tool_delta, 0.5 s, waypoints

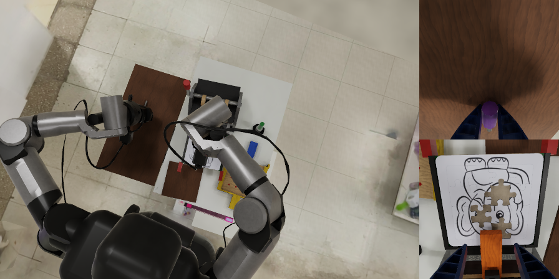R -13 1105 208, 0 100 0, -98 0 22, 49. L -259 1228 337, 10 94 33, -96 1 28, 15. Camera 1245, 0 98 18, 100 0 0

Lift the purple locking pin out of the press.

R495500504500500500499 L498503500499499500525
